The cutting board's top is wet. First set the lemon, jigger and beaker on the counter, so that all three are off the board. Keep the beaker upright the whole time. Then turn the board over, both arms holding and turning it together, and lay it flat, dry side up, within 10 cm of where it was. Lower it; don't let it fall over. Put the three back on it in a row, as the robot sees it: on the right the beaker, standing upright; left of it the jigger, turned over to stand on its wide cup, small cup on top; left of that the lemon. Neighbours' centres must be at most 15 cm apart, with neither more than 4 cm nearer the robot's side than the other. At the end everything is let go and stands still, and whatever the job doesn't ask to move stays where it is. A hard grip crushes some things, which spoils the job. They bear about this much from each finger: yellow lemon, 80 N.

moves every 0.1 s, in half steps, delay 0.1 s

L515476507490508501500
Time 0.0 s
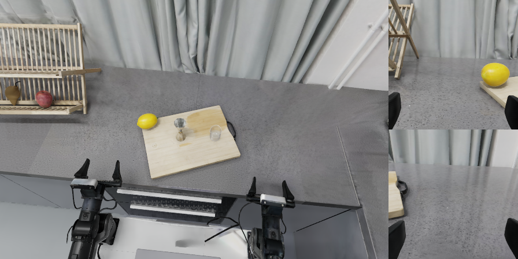C557 R573705326517510598598495483100 L422697341506496600600502495100

L527454513478516502500
L542428522470522503500
L549410527470524503500
L552414535470524503500
L554420541468522505500
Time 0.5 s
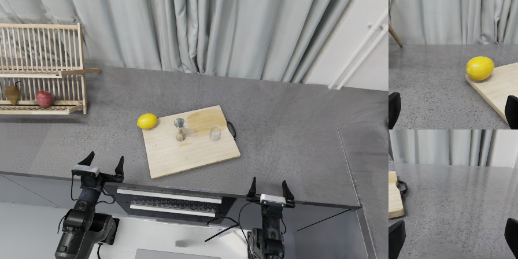C557 R573705326517510598598495483100 L430688345518518597598503481100

L564408540471526513500
L572392537474528521500
L578408536475528515500
L578434536475524509500
L561458530478516502500
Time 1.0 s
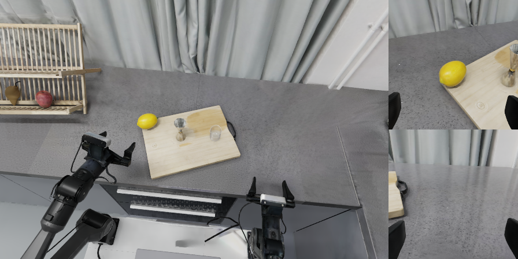C557 R573705326517510598598495483100 L444674353532542585592507462100

L565468528478516500500
L573468529478518502500
L569468525482518502500
L571478525484518504500
L575490527482518506500
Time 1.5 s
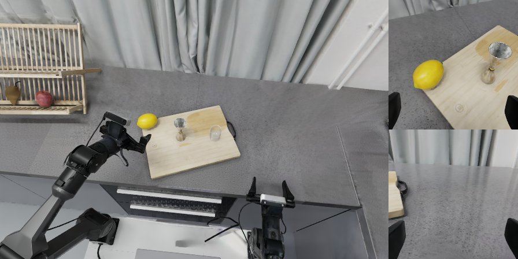C557 R573705326517510598598495483100 L457674361538559571588502452100

L575488523484516506500
L574494521486516505500
L572498519486514503500
L566498516488514503500
L551490509492510501500
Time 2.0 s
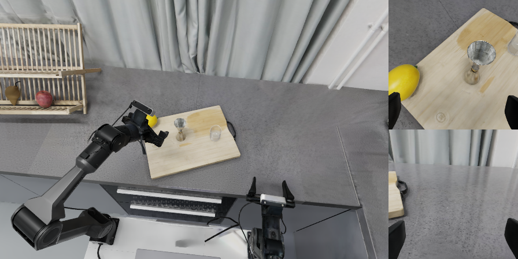C557 R573705326517510598598495483100 L472680367539571558582502443100

L540486502494510501500
L534484499498508498500
L530482497498508498500
L526478495500506498500
L521472494502506496500
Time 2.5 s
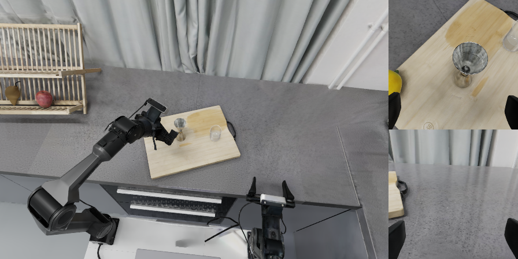C557 R573705326517510598598495483100 L479685370539576552579501439100

L517470492502504496500
L515468492502504496500
L517468492502504496500
L515468490502504496500
L511464489502504496500
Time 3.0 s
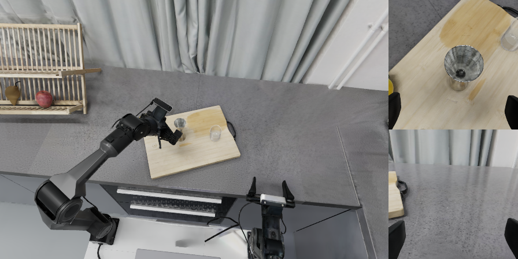C557 R573705326517510598598495483100 L483688371538578549578501438100

L505460487503502494500
L503458488505502493500
L503458486505502493500
L503456486505502493500
L501456486505502493500
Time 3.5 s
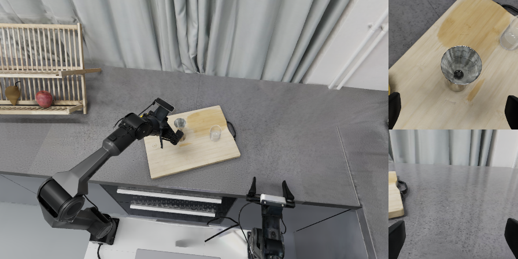C557 R573705326517510598598495483100 L484688371538579548578501437100

L499462488505502493500
L499470490504502496500
L499482494
L500492498
hold
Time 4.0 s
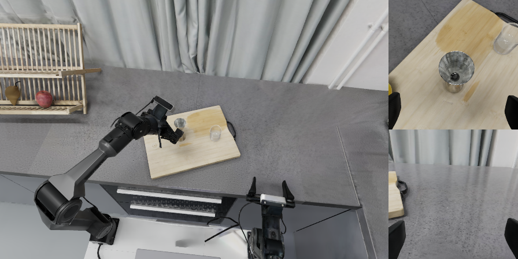C557 R573705326517510598598495483100 L483683370540577549577500437100

hold
hold
L520510520506500495500
L540522540511500491500
L538522538509500491500
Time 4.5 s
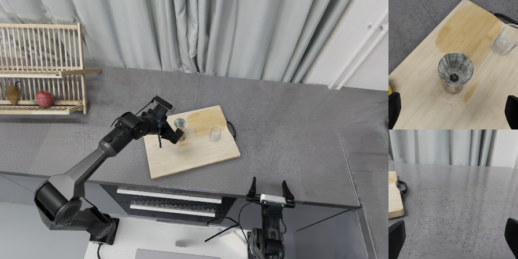C557 R573705326517510598598495483100 L486683372542575551577500436100

L536550537502500498495
L531570533496500502495
L527572529494500505490
L522566524494500505490
L514546517496500502490
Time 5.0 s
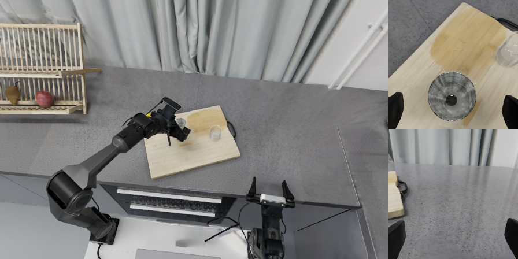C557 R573705326517510598598495483100 L491693378542576550577500436091

L509532511496500502490
L505520506498500500490
L502512504500500500490
L502508504500500500490
L502508504500500500490
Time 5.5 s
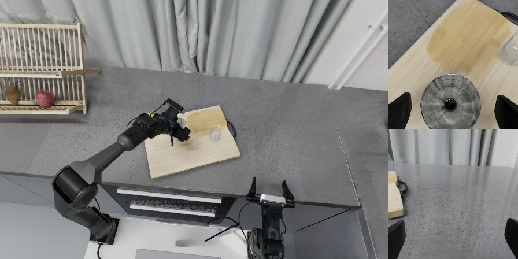C557 R573705326517510598598495483100 L492696378541577549577500436076

L502508504500500500490
L500506504500500500490
L500506504502498500490
L500504504502498500490
L500504502500498500490
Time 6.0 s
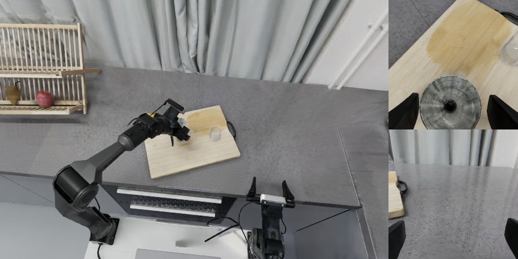C557 R573705326517510598598495483100 L493697379542576549576500436061

L498502500500500500490
L498502500500500500490
L498500500500500502490
L500498500500500500490
L500498500500500500490
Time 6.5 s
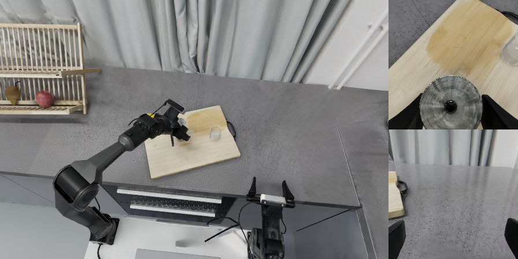C557 R573705326517510598598495483100 L492698379541577549577500436046

L500498500500500500490
L500498500500500500490
L500500500500500500495
L500500500500500500495
L498480496498500502495
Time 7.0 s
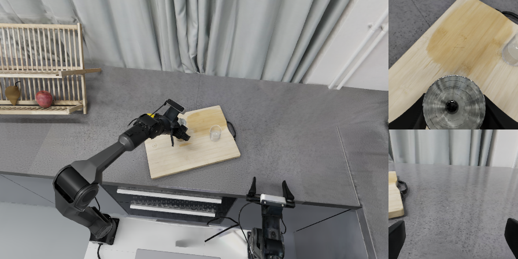C557 R573705326517510598598495483100 L492698379541577549577500436044

L495460494496500502505
L498428496498500500500
L500404500502500498500
L498428500
L496462500
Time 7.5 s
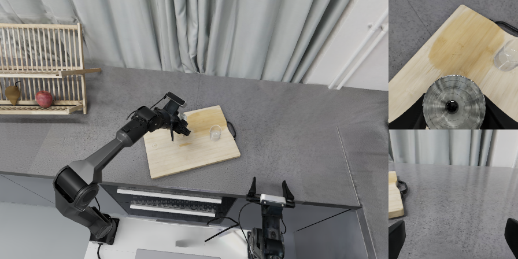C557 R573705326517510598598495483100 L493685379542577549576500435044

L496490500
L496494500
L496494502
L496494502
L498494502
L498494500
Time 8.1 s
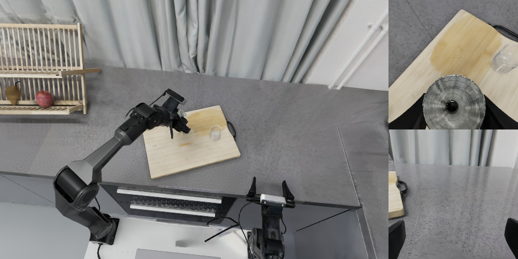C557 R573705326517510598598495483100 L493684379541577549576500435044

L500496500
hold
hold
R494494505495498515500 L500484500493494491500
R487486509491496531500 L502472500486488481500
R481478514486496544500 L506472497479484472500
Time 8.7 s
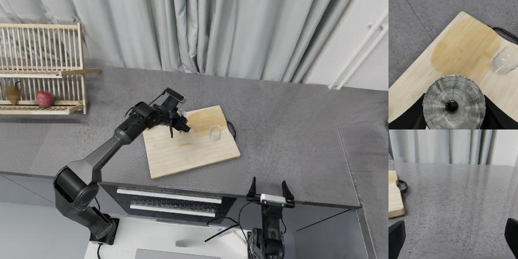C557 R573707326516515598599500484100 L493682379543576548578496438044

R478458518489496547500 L508480497475482468500
R474446523491496547495 L508490497473480467500
R472446525491496547495 L510494497473480467500
R466446525489494547500 L510496497473480467500
R461448528489494547500 L512496497472482465500
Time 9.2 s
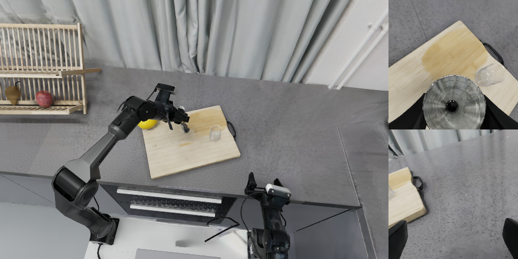C557 R568704329506531595594530484095 L493678380552574543583469453044

R459446532489494547500 L512498497472482465500
R461444534491496549500 L514500497472480463500
R459444536489496547495 L514500499472480463500
R458446538489496547495 L512496499472478461500
R454446539487494548500 L512492497474480460500
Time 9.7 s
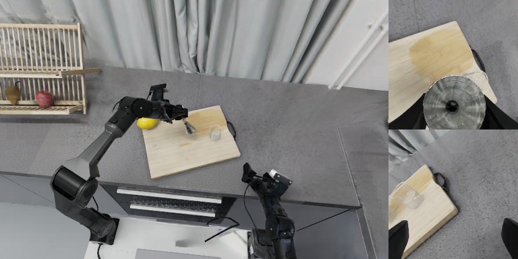C557 R560698335491542590580557481091 L493679380561569538579445474044

R450444541487494548500 L512492497474480460500
R446442542487492548500 L512490495474480458500
R446442542489492547500 L512488495474478458500
R440442542487490548495 L512488495474478458500
R438442542487488548495 L513486493472478459500
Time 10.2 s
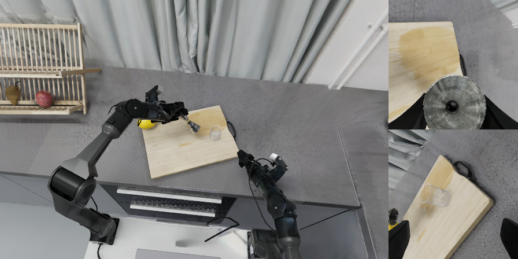C557 R551692343475547584558577474089 L494680381570561538566425497044

R434440545487488548500 L511488493472480459500
R430438543487486550500 L511488493472480459500
R428436543487486552500 L511488493472480459500
R426436542485486552500 L511488493472480459500
R424432540487484552500 L511490491472480459500
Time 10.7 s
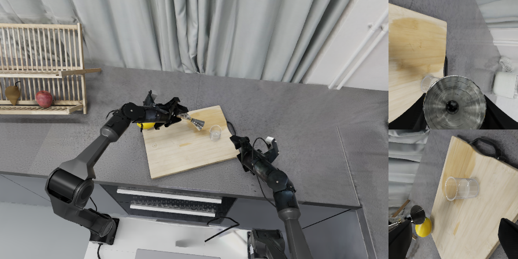C557 R541688354458549577533587463087 L495680382576550540546414520044

R422428540487482554500 L511490491472480457500
R421428534489482551500 L511490491472482459500
R426430527491482547500 L511488491474486464500
R436432519494482541500 L511488489479490470500
R448436503499482530500 L511488485486496477500
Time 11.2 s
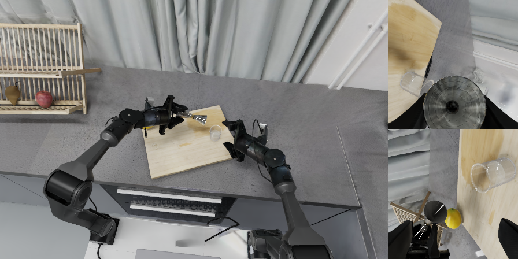C557 R532684365445544570510587452087 L496680383579541546524411538044

R451436497503482526500 L510490483486498477500
R451434495503482526500 L512490481486500479500
R451434495505482526500 L512490479488500481500
R451434491505482526500 L512488479490500483500
R453434489504482524500 L514488479490502483500
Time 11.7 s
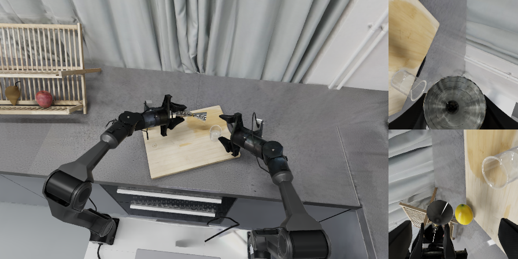C557 R529683369441542569501586449087 L495681384579537549514412545044

R454432486506480523500 L518488476490504483500
R454430486506480523500 L519490474490506483500
R456430484506480523500 L519490474490506483500
R460432482508482519500 L518488474493508487500
R463434476510482517500 L518488474495510488500
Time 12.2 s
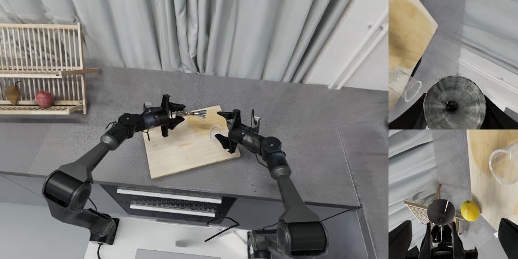C557 R527682372438540567496584446087 L495681385578535552507413548044

R465434473512482515500 L517488472497510490500
R465434473512482515500 L519488472497512490500
R465434473511482513500 L519488472497512490500
R469446473511484511500 L518490474497510492500
R478462476507486507500 L514494479497508494500
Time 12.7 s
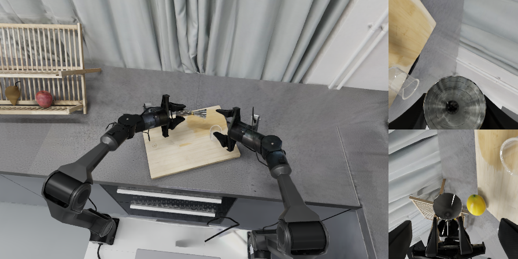C557 R524677371434535566494586449087 L496680383580533550505413549044

R484480481504490504500 L509496487498506496500
R491490491500494502500 L503500494
R496498496
hold
hold
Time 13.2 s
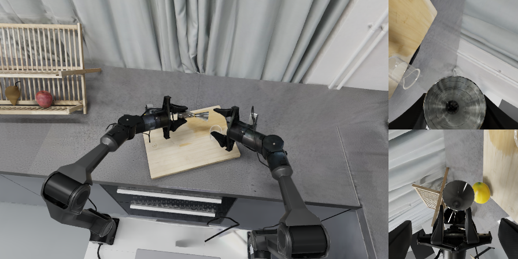C557 R522674369430533564495586450087 L497679381582532547506413549044

hold
hold
hold
R484502524502504502500
R470500545506508503500
R471502551506510503500
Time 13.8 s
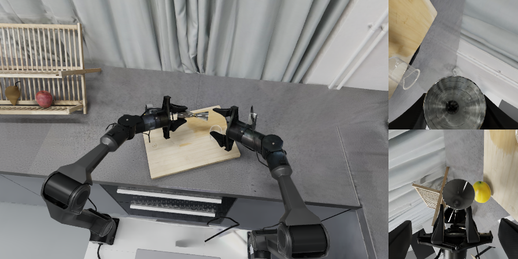C557 R519674370430531564494587450087 L497679381582532547505413549044

R476512545504508500495
R479520532502502498495
R480522524500498496494
R482520520
R485516516
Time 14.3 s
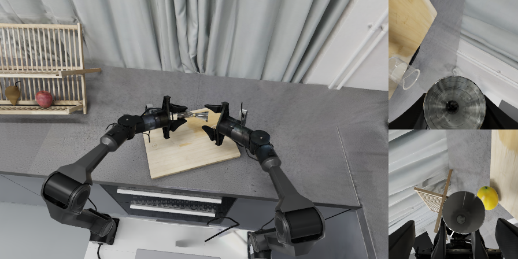C557 R514678377431531565492586450079 L497679381582532547505413549044

R491508511
R493506509502498496495
R493506509502498496495
R491508507
R489510507502496496500
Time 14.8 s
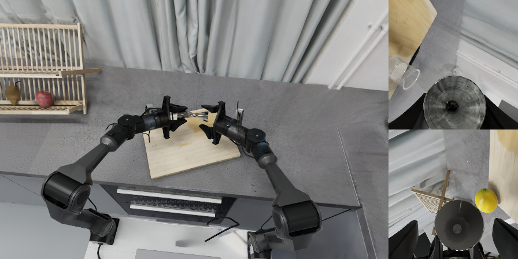C557 R512680379431532565492586449074 L497679381582532547505413549044

R493506507
R496502504504498496495
R498498500504498496495
R498496500504498498490
R500496500504500498490
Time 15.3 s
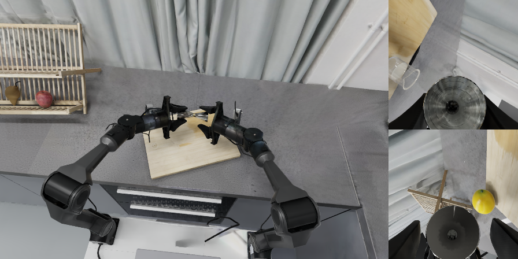C557 R510681380430533564494586449066 L497679381582532547505413549044

R500496500504500498490
R500496500502500498490
R500496500502500498490
R500498498502500500490
R502500498500500498490
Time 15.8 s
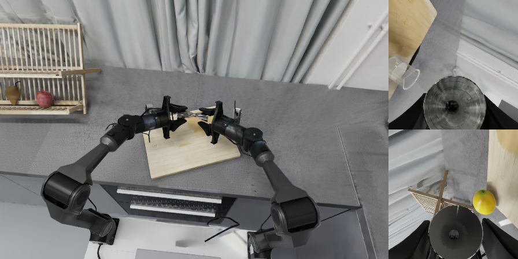C557 R510681380431533564494586450047 L497679381582532547505413549044

R502500498500500498490
R502500498500500500490
R500500498500500500490
R500500498500500500490
R500500498500500500495
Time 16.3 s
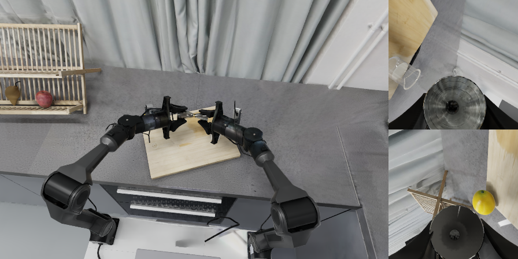C557 R510681380431533564495586450038 L497679381582532547505413550044

R500500500500500500495
R500500500500500500495
R500498500500500500505
R500500498
hold
L500498502500500500532
L500498502500500500532
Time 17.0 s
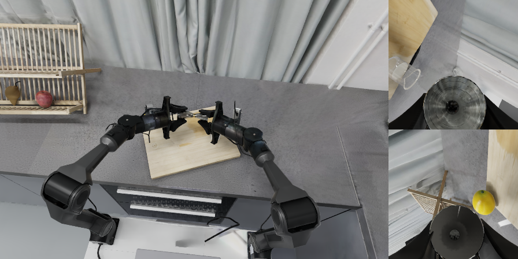C557 R510681380431533564495586450038 L497679381582532547505413550054

L500498502500500500521
L500500500500500500505
hold
hold
hold
L480508478496506504513
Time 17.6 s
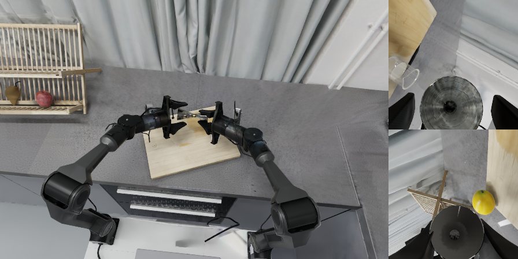C557 R510681380431533564495586450038 L497679381582532547505413550072

L460514458493510507513
L459516456493512507507
R529502493501496488500 L457500456499510506517
R559504486502494478500 L456482458505510508517
R577504484501492472500 L452474461509508507509
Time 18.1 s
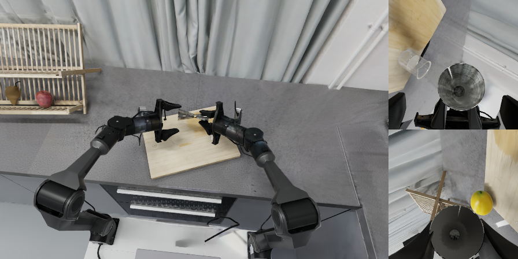C557 R514682378432537563500587450038 L489677374584534542511414549097

R586498491501494468500 L453486475511510513500
R588492499503496466500 L455500490514510519500
R583490506503500468500 L460510502514510521500
R586492512503502466500 L465510508518512522500
R590496515502506464500 L467512511520514522500
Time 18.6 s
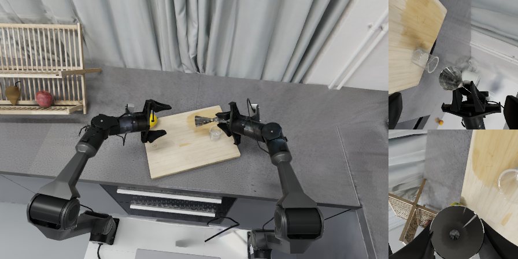C557 R530681376438552559524584452038 L479674371583540539524411539097

R584496518503506470500 L473512513516512520500
R586500519505508467500 L474518517516512522500
R591500521505508465500 L472524523517512524500
R585500522505508469500 L474526525514512521500
R589502525507506467500 L473530529514510523500
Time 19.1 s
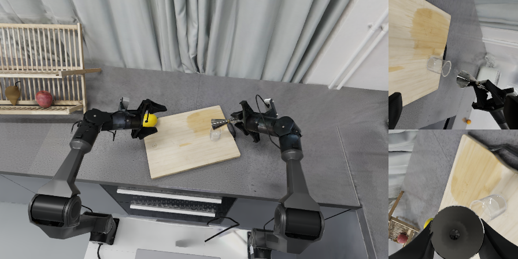C557 R546680376452565559544576453038 L474674371580547536542412523097

R595506527506506463500 L469532533516508522500
R585508528507506467500 L473530533514506521500
R591508529507506465500 L475528531516506522500
R596508531508504461500 L473526529521506524500
R589506529509506465500 L476524524518506520500
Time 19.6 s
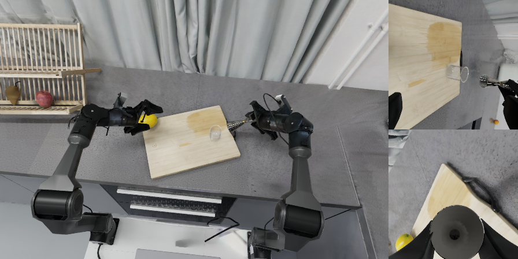C557 R561681377467573559561564455038 L468678374575555536556418509097

R593506529508506463500 L476524524518508522500
R599506528508504461500 L475524527521510524500
R591504529509504465500 L478524524518508520500
R595504529510504463500 L477524526518508522500
R602504530512504459500 L473526527519510524500
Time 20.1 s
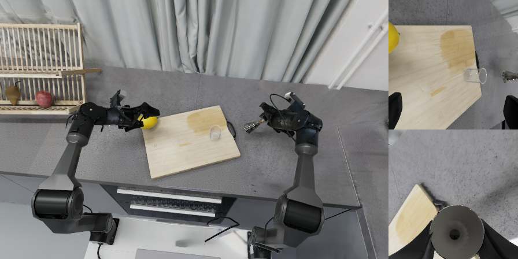C557 R575683378483579559575550457038 L464680376570561537568427493097

R594500531512504463500 L477524526516508522500
R600496532514504458500 L475526527519510524500
R606496534514504454500 L473526529519512526500
R596494533514504458500 L477524528516510522500
R602492532514504456500 L475524529519510524500
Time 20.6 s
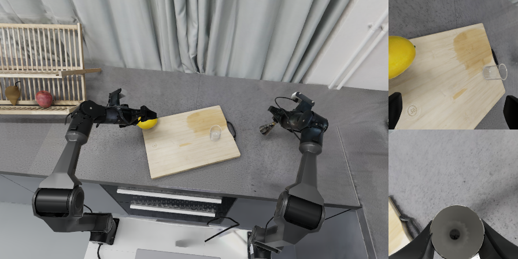C557 R590686379499580560586531460038 L459682377563567538577441477097

R608492533515504452500 L473526531519512526500
R596490533516504458500 L477522528516510522500
R592500531516502454500 L473524531519512526500
R590514531515500448500 L471526533519516530500
R573534527511498451500 L467530535522520536500
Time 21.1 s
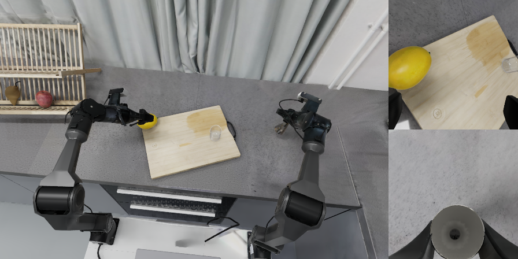C557 R603688382516576563592512463038 L455684379556573539582457462097

R557546524508498457500 L465532536522522536500
R536538522509498471500 L465532534522524536500
R524524524510498481500 L467532535520526538500
R521506524511498485500 L466534544522524538500
R520496522513500487500 L467538552524522536500
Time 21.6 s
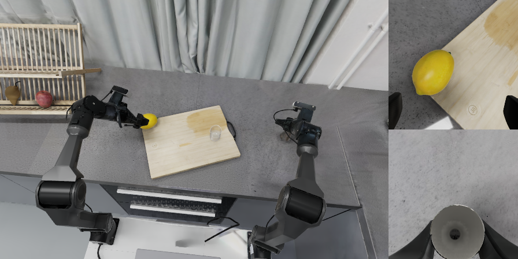C557 R607700381524576561593499464038 L449688383545580539580483442097

R520490522513500487500 L478544544519520530500
R520486522513500487500 L490544539517520524500
R520482522513500487535 L495532531512512517500
R520480522513500487535 L496522524509506511500
R520482522513500487522 L494516523507500505500
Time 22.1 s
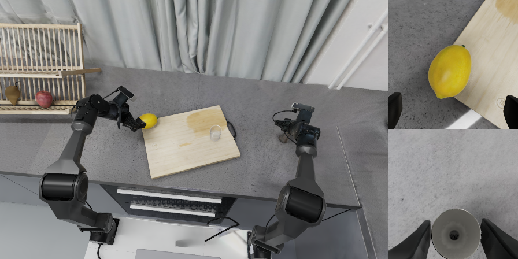C557 R607701381524576561594499465068 L448694386540583538572497431097

R520482522513500487500 L494512523506498503500
R516484520511500491500 L494512523506496503500
R512488515509500493500 L494510521506496503500
R507492509506500497500 L496508519506496503500
R492500485494502505500 L497508510
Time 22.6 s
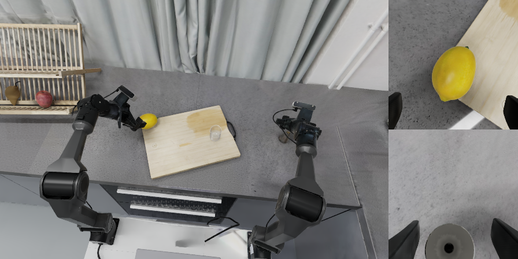C557 R609699384528571564593495465072 L447695388539583540573499431097

R480512460483502512500 L498506504
R472490444483502514514
R472464444491502509514
R475454452497502506507
R480458462501502506515
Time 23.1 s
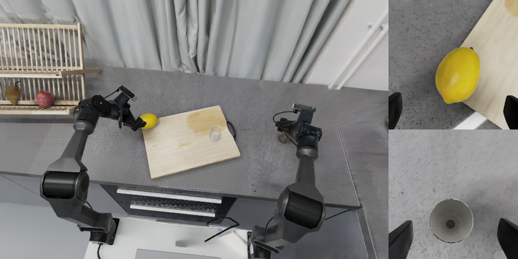C557 R605696376525577559593497464085 L447696389538583541573500432097

R483466470501500506515
R487470475501500506507
R490476479
R492478483
R492482483
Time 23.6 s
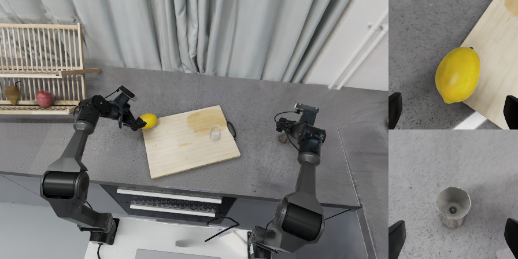C557 R603690372524577559593499464099 L447696389538583541573500432097

R492482485
R492484485
R494484484
R495488488
R497494492
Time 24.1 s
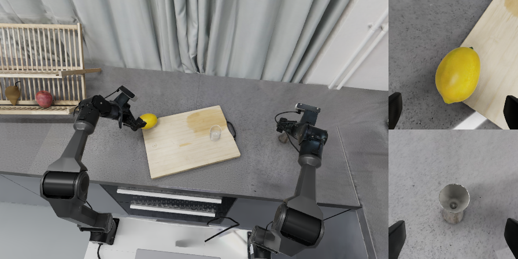C557 R602687370524577560593499464099 L447696389538583541573500432097

R500496496
R500498496
R500498496
R500500496
hold
hold
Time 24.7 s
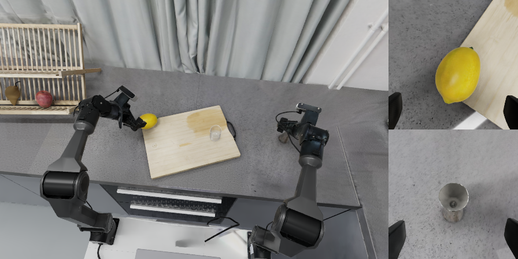C557 R602687369523577559593500464099 L447696389538583541573500432097

hold
hold
hold
R470508499500492500500
R441518498498484502500
R421526498496478502500
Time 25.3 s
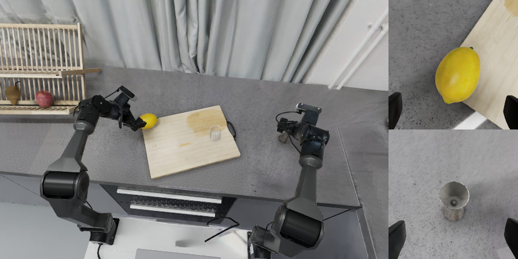C557 R599687368522577559594500466099 L447696389538583541573500432097

R411522499498472500500
R409516499500472500500
R413510499502472500500
R413508499502474500500
R409510499502472498500
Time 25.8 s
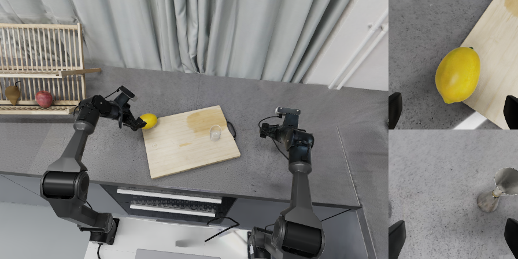C557 R581689368509578562599500485099 L447696389538583541573500432097

R413510499502474498500
R413512499502474500500
R413512499502474500500
R418512500502476498500
R414514501502476500500
